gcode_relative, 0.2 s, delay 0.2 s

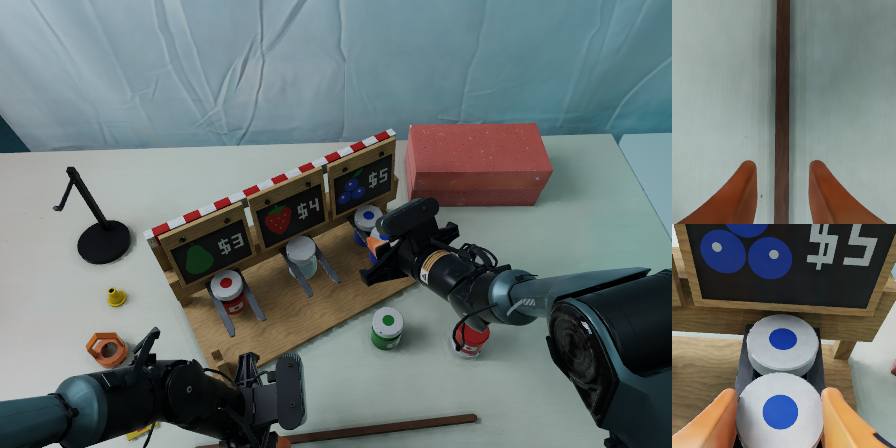R 437 -145 99, 77 40 -50, 47 -88 2, 46. L 161 18 60, 3 -43 -90, -100 -6 0, 29. Camera -13 -46 746, 59 -3 -80, -5 -100 0

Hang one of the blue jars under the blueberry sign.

T1 G91 G1 X0.0 Y0.0 Z0.0 A-0.8 B-0.3 C0.5 S64.0
T2 G91 G1 X-7.1 Y-0.5 Z7.5 A-0.8 B-0.3 C-0.4 S29.6
